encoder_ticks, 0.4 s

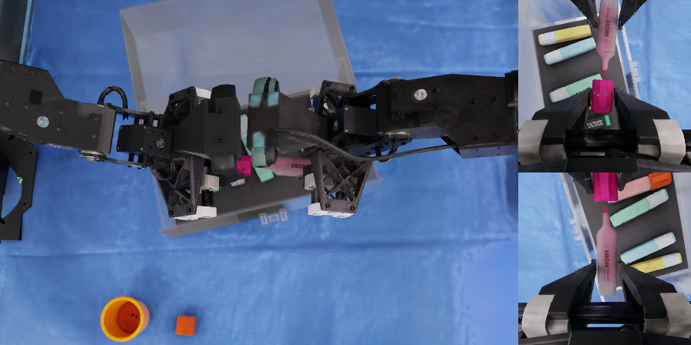R joints -2 7 18 1 47 1, -2 -39 142, 0 33 -94, 100 -3 -1, 24. L joints -2 -6 39 9 19 -11, 0 55 139, 5 -61 -79, -100 -4 -3, 25. Camera -166 1 782, 23 3 -97, 1 -100 -3
2030,2126,2256,2061,2588,2055,24,2029,1977,2488,2152,2267,1919,25

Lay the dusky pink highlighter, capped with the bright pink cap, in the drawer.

2029,2137,2245,2062,2587,2054,0,2029,1987,2477,2153,2266,1924,0
